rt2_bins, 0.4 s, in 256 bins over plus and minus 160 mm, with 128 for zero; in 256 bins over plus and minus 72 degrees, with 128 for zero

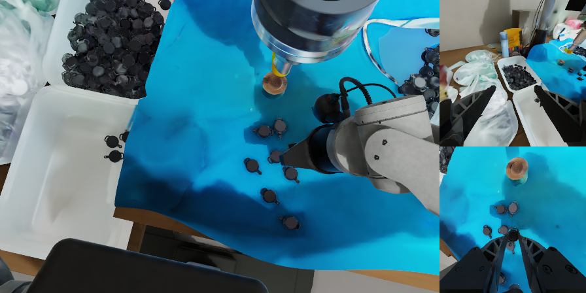R 298 -131 40, 10 30 -95, 46 -86 -22, 23. L 254 408 217, 75 -31 -59, -37 -93 2, 82. Camera 116 -31 740, 22 5 -97, 22 -98 0

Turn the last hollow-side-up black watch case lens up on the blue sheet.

0 126 116 124 113 129 149 200 128 128 128 128 128 128 0
